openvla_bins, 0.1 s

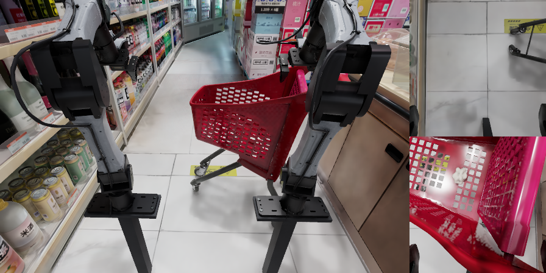R 298 -188 697, 0 47 88, 100 1 0, 98. L -284 -198 725, 1 49 87, 100 1 -2, 98. Camera 971, -1 -83 -56

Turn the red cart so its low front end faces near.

124 129 130 128 135 136 255 128 128 128 128 128 128 255
